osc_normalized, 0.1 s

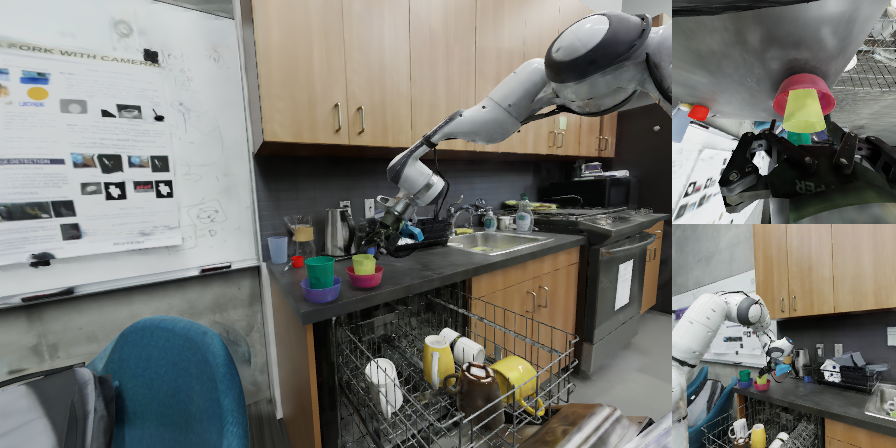R 643 232 96, 2 69 -72, -100 -1 -4, 89. Camera -17 604 292, 92 -37 -11, -38 -92 -6

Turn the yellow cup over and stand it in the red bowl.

[-0.001, -0.043, 0.072, 0.000, 0.000, 0.000, -1.00]
